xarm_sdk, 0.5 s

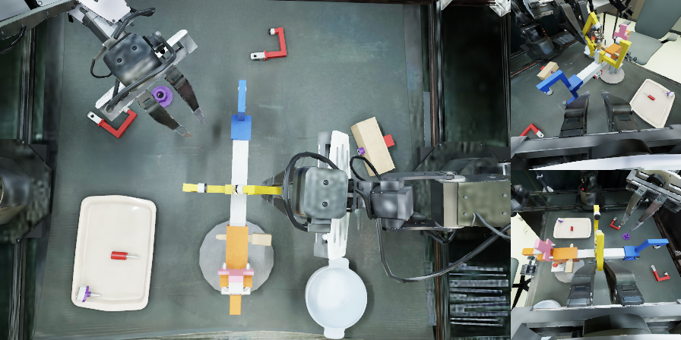R -1 -45 237, 4 78 -63, 100 -5 1, 9. L 98 67 208, -65 -58 -50, -67 75 -1, 22. Camera -3 -2 699, 7 -5 -100, 0 -100 5
right.set_servo_cartesian([-1.2, -45.5, 237.0, 179.1, -51.3, 87.8])
right.set_gripper_position(114)
left.set_servo_cartesian([97.6, 67.0, 207.6, -179.2, -60.2, -139.0])
left.set_gripper_position(270)

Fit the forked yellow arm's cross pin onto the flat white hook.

right.set_servo_cartesian([-0.1, -48.0, 232.7, 180.9, -56.3, 87.1])
right.set_gripper_position(0)
left.set_servo_cartesian([97.4, 67.2, 207.4, -179.1, -60.2, -139.0])
left.set_gripper_position(277)
